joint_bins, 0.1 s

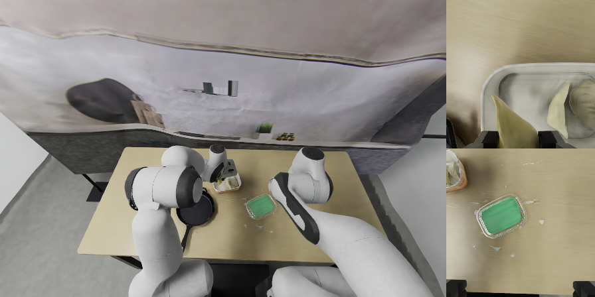R joints 0 -38 0 -158 0 120 45, 333 -220 308, 0 0 -100, 0 -100 0, 78. L joints 11 24 -23 -129 18 150 6, 525 95 92, 0 -1 -100, 23 -97 1, 28. Camera -63 55 1083, 64 2 -77, 2 -100 -1

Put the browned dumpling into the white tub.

128 128 128 128 128 128 128 255 128 129 128 128 129 129 127 78
